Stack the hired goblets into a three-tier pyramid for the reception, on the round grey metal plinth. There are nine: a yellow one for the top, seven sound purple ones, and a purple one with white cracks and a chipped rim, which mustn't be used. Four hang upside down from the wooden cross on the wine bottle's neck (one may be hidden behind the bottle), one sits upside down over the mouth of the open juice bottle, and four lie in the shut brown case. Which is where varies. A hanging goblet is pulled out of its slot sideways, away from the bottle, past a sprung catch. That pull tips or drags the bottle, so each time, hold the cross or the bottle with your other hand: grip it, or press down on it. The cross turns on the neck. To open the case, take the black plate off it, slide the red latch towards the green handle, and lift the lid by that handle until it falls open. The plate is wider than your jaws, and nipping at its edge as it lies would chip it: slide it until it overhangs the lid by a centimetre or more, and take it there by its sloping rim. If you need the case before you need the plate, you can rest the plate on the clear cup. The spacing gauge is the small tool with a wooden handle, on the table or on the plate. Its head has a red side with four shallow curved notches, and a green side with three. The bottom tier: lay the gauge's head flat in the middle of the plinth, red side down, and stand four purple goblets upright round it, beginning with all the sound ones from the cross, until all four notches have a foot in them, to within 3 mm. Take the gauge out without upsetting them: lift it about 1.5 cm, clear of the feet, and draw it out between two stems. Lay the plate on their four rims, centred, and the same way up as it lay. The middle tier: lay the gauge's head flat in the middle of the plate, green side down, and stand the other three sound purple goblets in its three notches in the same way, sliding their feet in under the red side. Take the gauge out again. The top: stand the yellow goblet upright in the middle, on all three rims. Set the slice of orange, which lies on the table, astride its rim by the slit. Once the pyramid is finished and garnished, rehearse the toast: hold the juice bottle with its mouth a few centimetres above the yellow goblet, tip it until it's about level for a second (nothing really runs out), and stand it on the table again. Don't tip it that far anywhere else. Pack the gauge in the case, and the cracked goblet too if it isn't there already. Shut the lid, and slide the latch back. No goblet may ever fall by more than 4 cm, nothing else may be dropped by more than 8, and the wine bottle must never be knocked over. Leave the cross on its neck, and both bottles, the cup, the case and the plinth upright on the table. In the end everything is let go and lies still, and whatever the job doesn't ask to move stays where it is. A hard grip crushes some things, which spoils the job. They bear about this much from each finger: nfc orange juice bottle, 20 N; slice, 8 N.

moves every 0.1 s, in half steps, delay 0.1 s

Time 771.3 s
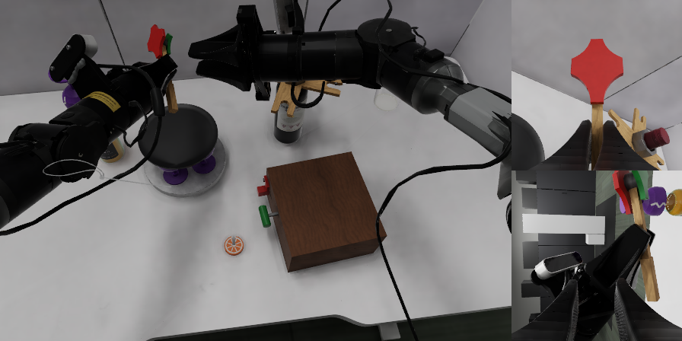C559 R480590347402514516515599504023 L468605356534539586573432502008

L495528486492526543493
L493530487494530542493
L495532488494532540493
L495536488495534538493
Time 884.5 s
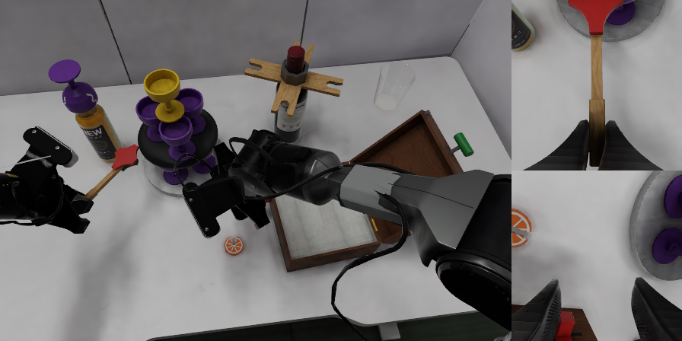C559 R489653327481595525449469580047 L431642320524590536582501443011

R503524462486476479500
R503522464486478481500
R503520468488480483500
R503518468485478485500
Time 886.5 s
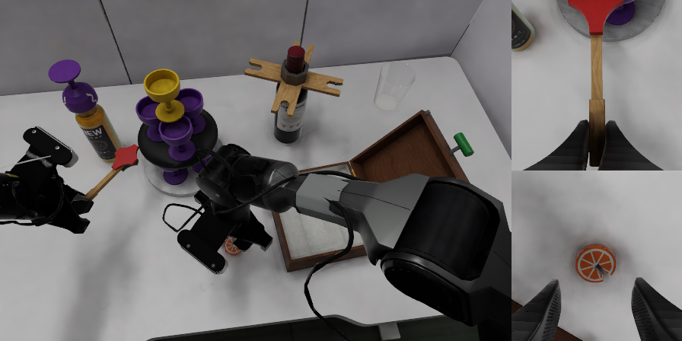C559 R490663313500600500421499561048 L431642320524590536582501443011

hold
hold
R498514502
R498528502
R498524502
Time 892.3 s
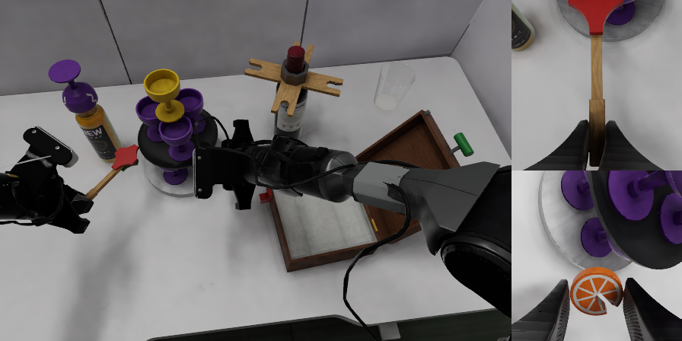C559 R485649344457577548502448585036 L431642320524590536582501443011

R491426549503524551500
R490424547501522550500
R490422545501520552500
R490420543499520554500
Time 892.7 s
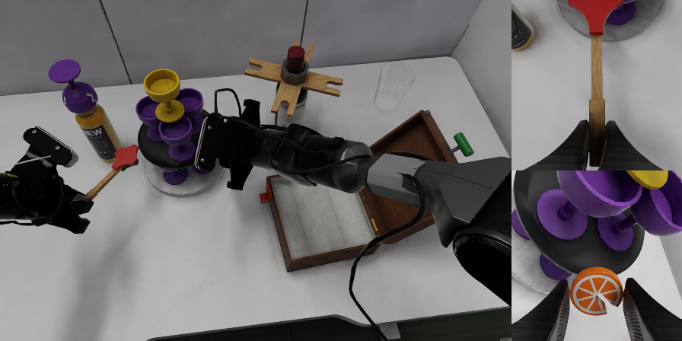C559 R484642350448566554521449583036 L431642320524590536582501443011

R490418541495518556500
R492418539493516556500
R491418535491512555500
R489414535493508556500
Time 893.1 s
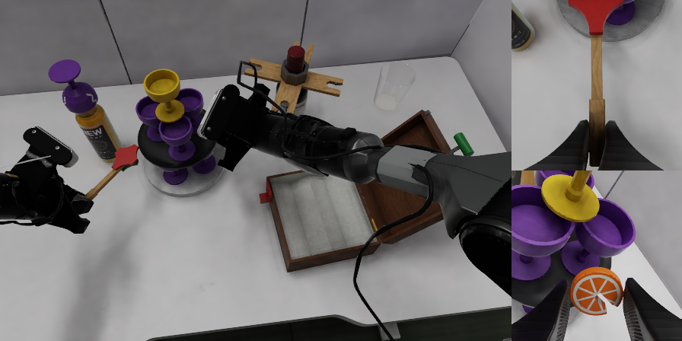C559 R482633357437551559544461581036 L431642320524590536582501443011

R487412533491506555500
R485412531489504555500
R486418527485500553500
R486424525483498551500
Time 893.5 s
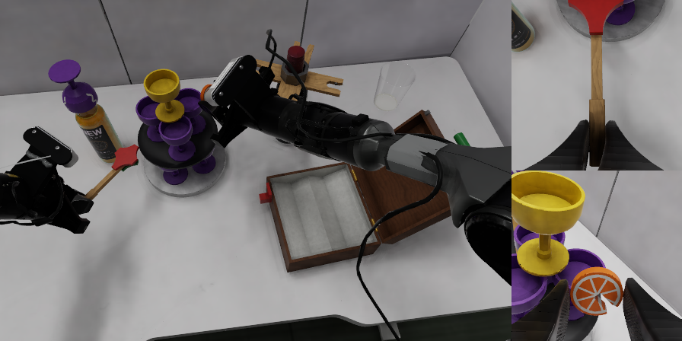C559 R481623361429538559555478580036 L431642320524590536582501443011

R484432523482496549500
R482436520480494548500
R480440518476492546500
R480444516474488544500
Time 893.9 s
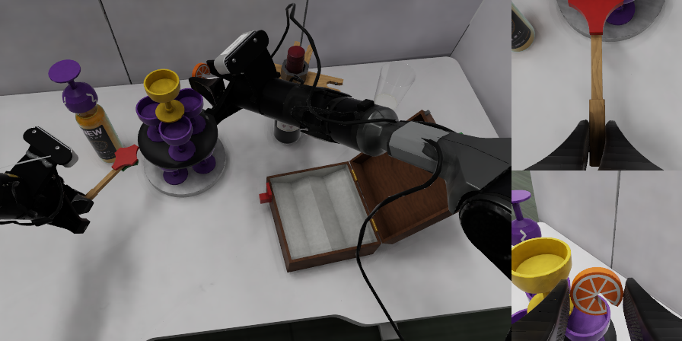C559 R477614364419523554557504582036 L431642320524590536582501443011

R479448514472486542500
R477452510472484540500
R473456508470482537500
R473460506469480535500
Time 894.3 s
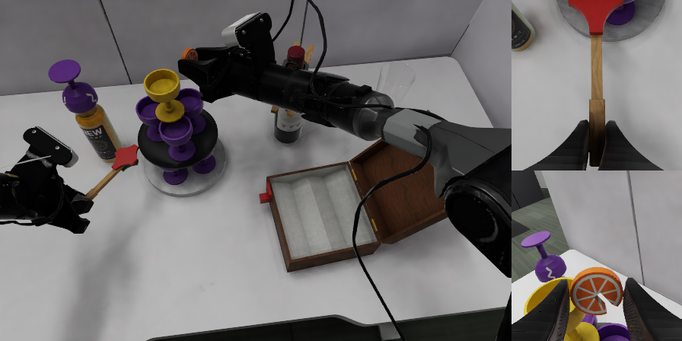C559 R473608366412513546547529583036 L431642320524590536582501443011

R472466503467478531500
R470472499465476529500
R470478497468476525500
R472482495470478521500
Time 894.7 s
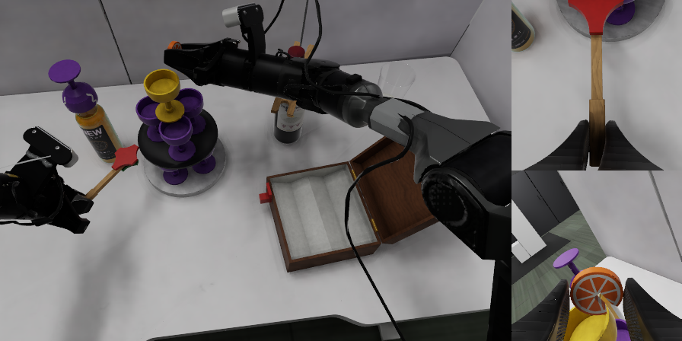C559 R468605366406505533531552580036 L431642320524590536582501443011

R478484496476482516500
R488490499487488513500
R498492502497494510500
R502494504501498508500
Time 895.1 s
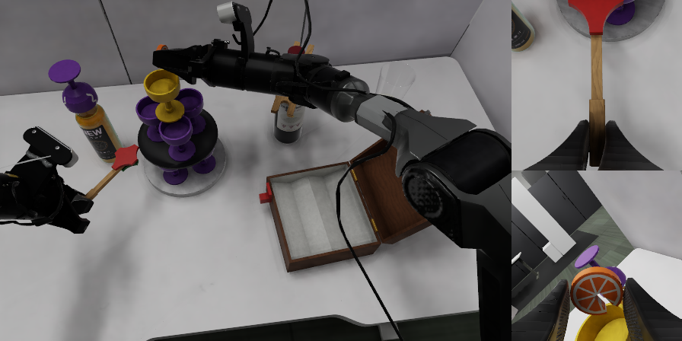C559 R464606365403502524520563575036 L431642320524590536582501443011

R505496509501502506500
R503496508500502504500
R503500506
R503498506
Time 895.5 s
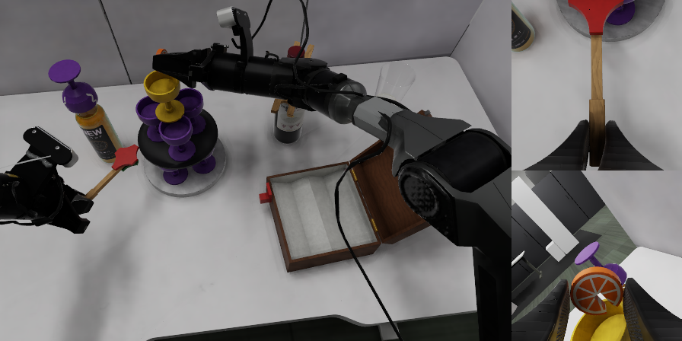C559 R463608364403501523518563575036 L431642320524590536582501443011

R503494506
R503490506
R505488507
R505486507
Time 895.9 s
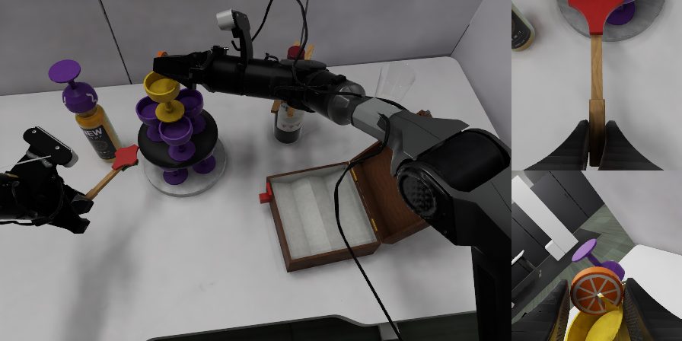C559 R463609365403502523519564575036 L431642320524590536582501443011

R503488506
R504488504
R504490504
R504492502
R502494502
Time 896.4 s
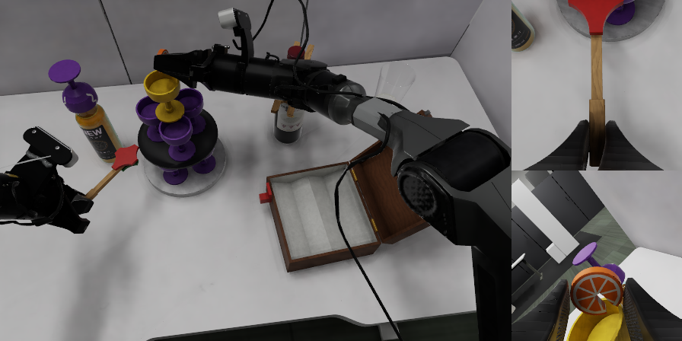C559 R464608365403500523518564574036 L431642320524590536582501443011

R500496500
R500496500
R500496500
R500496500
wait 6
R502502502
R502504504
R501508506498500500500
R502514504496500498500
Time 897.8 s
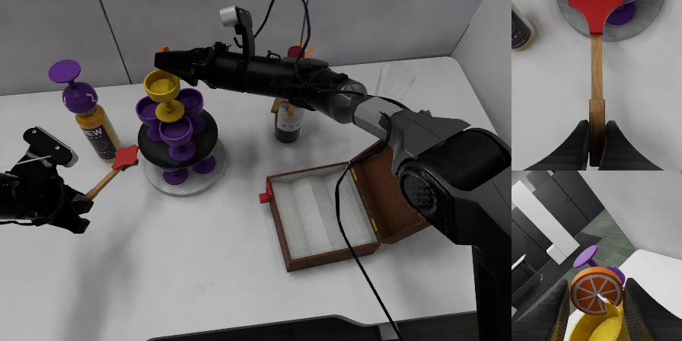C559 R464607366403500524518564575036 L431642320524590536582501443011

R500522502494500497500
R500526502494500497500
R500530502494500495500
R500532502492500495500
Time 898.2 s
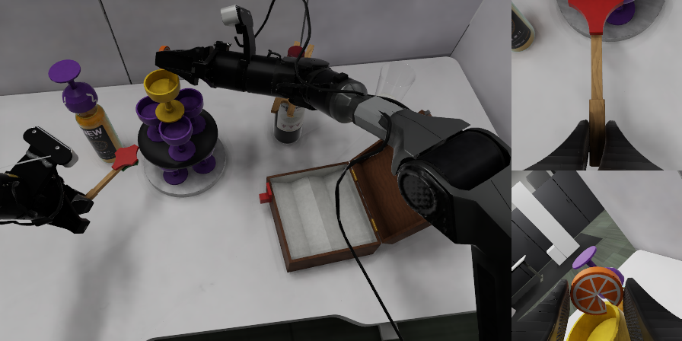C559 R464608366403500524518564574036 L431642320524590536582501443011

R500532500492500495500
R500534500492500495500
R500532500494500495500
R500530500494500495500
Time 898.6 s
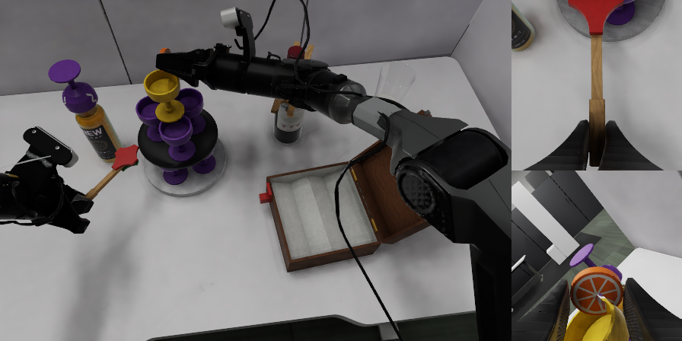C559 R464609366403500524518565574036 L431642320524590536582501443011

R500526500494500495500
R500524498494500495500
R500522498
R500524500
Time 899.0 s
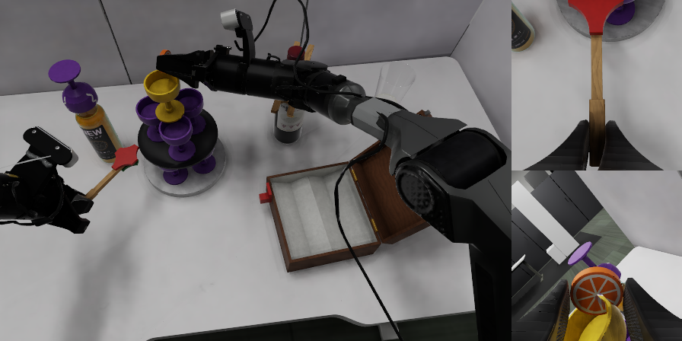C559 R464610366403501524518566573036 L431642320524590536582501443011

R500520500
R500514500
R500508500
hold
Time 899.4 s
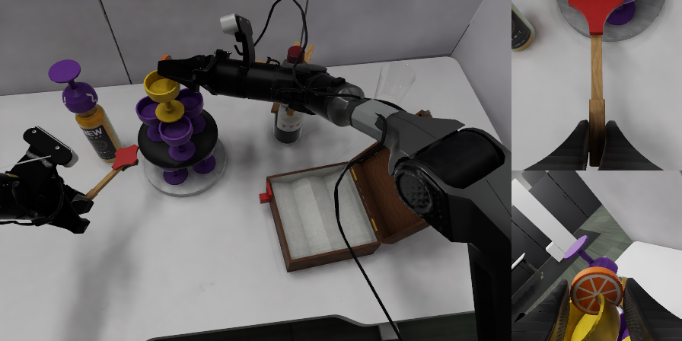C559 R464612366403502523519567572036 L431642320524590536582501443011

hold
hold
R500500502502502500512 L500500500500500500509
R500500502502502500512
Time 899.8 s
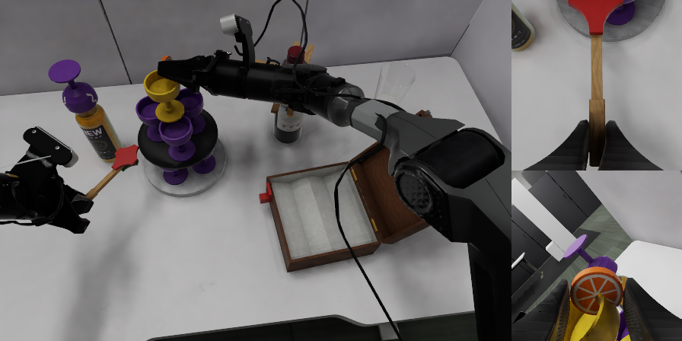C559 R464612366403503523519567572036 L431642320524590536582501443011

R500500502502500500507
hold
hold
hold
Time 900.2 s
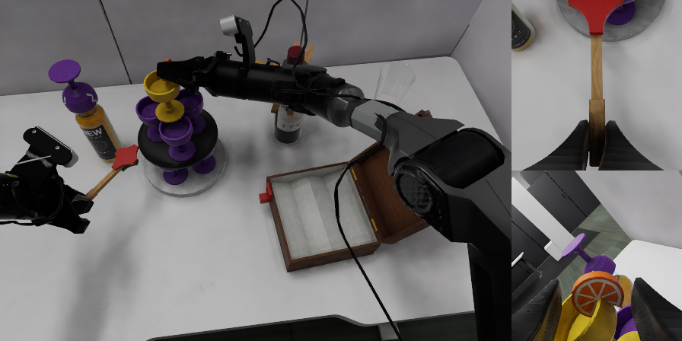C559 R464613366403503524520567572047 L431642320524590536582501443011

R500496500
R500496500
R508494499500502500500 L522490482500502502500
R516494497498504500500 L545480464498504504500
R516494497 L541480466
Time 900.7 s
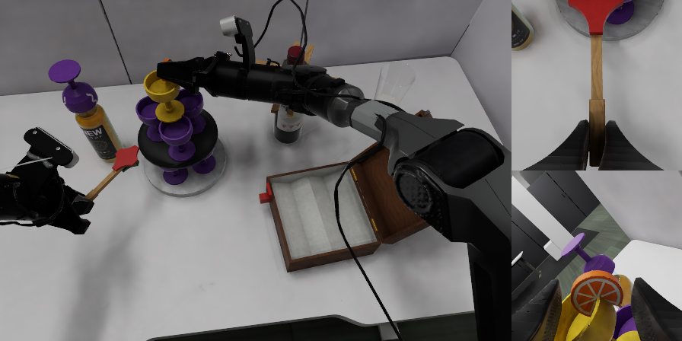C559 R464613366403503524520566572047 L431642320524590536582501443011

R522490498496504500500 L549480464498502504500
R524486496 L562482461496502504500
R524486496 L564482462495502506500
R531480491498506500500 L569486472497500506500
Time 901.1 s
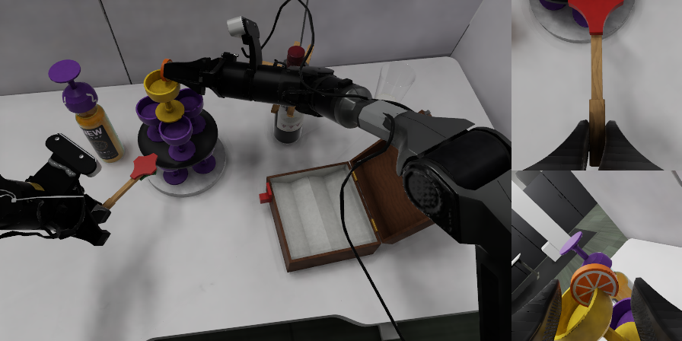C559 R467613366403505525522567571047 L441639314522591534581502441011

R538474483498508500500 L574490483497498506500
R536472483498508500500 L569492492
R526470478504514496495 L572492505501498506500
R516472473511520493495 L577498511501498506500
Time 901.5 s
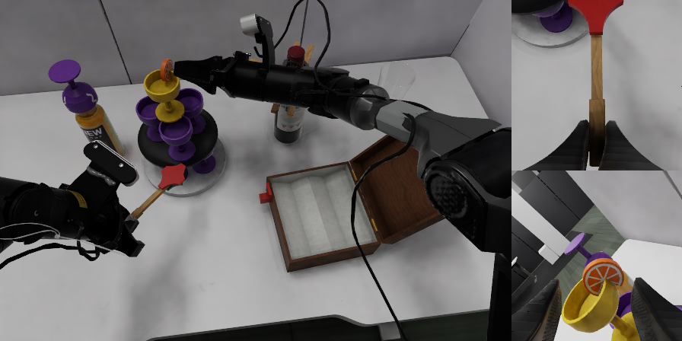C559 R472610363404505529525568569046 L453639310519593531581503441011

R509472467517524491495 L585500516503498506500
R501478472512516495495 L559498513504498504500
R508484477511516493495 L561498516504498504500
R520488482509520491495 L571500516506498505500
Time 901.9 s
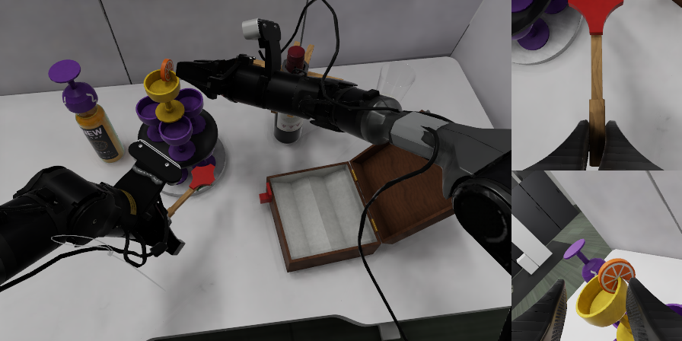C559 R474606360408507538534562571040 L464640311516594531581506441011

R528490482509524487495 L585502518505498507500
R521490486507520491495 L567502514506496505500
R525494488505518488495 L567502514505496507500
R535498491503520486495 L571504514507496507500
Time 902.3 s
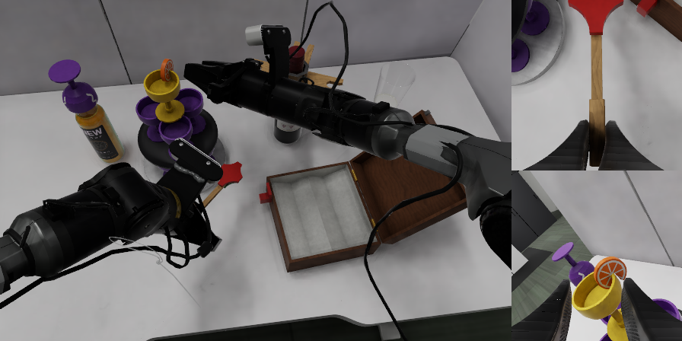C559 R478605358414510550546555569032 L476642313512594533581509442011

R545500490503524484495 L583506516507496507500
R535498491503518488500 L565502514508496505500
R539502493501518486500 L565502514510496505500
R547504494497520486500 L571504513512494505500
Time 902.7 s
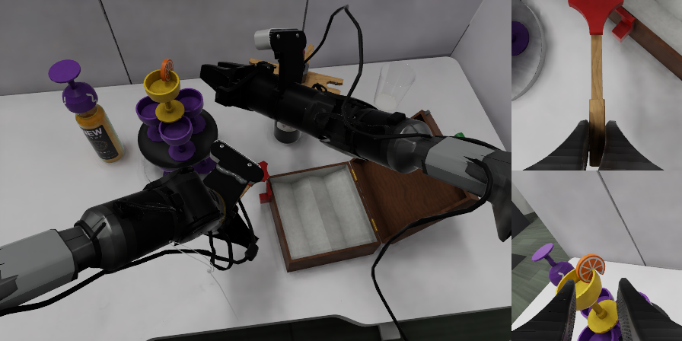C559 R484605357421515559558550564027 L488645315508593535582514444011

R557508493496522482500 L583508514512494505500
R545506494497518486500 L565504512510496503500
R553508495495518486500 L565504510512494503500
R561510493493520483500 L572506509514492503500
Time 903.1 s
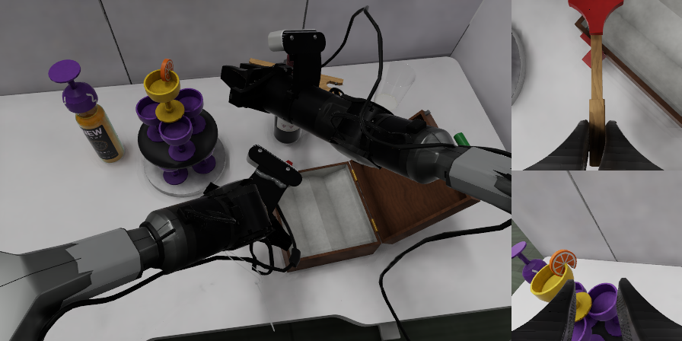C559 R492606357430523568569545556027 L500648316505592539583518447011

R573512493492522481500 L581508509518492504500
R553508493493516485500 L558502507514494503500
R561512493491516485500 L548502506512494503500
R573514491488518483500 L546502506512494501500
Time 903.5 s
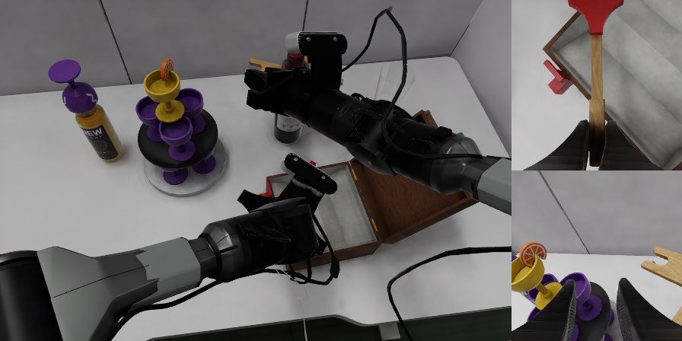C559 R500607356439530573578540548027 L510651316503590544584522450011

R583516490486518481500 L550504505514494501500
R588518486482518480500 L536512503512496501500
R590520482480516480500 L520518504508498501500
R593520476478516480500 L509522507506498501500
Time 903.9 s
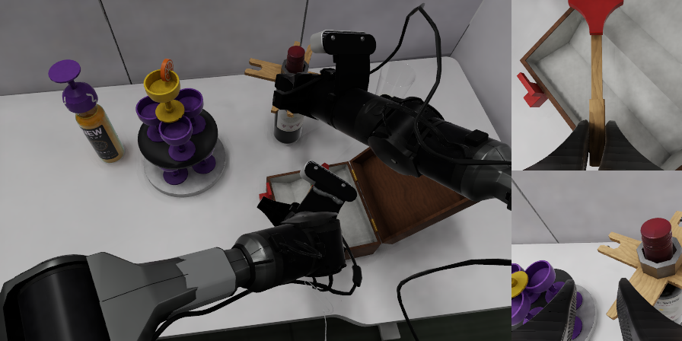C559 R514609355451543576587534536027 L517655316500588548585525453011

R564516480483510486500 L507512507
R562514476483506486500 L507512507
R569514472481504484500 L505512507
R581516465477506484500 L503518506
